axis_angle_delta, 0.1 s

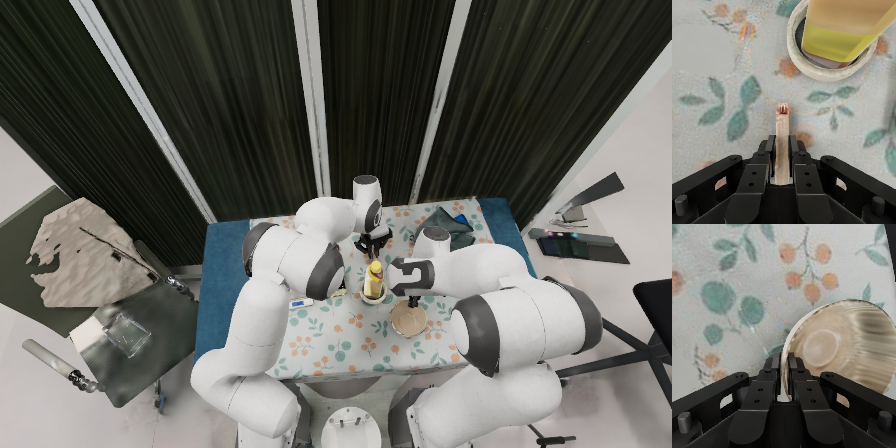R 317 -187 68, -22 6 -97, -94 26 23, 6. L 506 -67 38, -27 -13 -95, -37 93 -2, 12. Camera -116 24 1233, 53 3 -85, 3 -100 -2

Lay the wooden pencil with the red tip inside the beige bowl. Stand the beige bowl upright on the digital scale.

right position: 3.6 -0.9 2.9; rotation: 0.64 0.75 -0.15 0.7; gripper: 0.0
left position: 0.1 1.8 5.3; rotation: 0.30 0.95 -0.03 0.8; gripper: 0.0
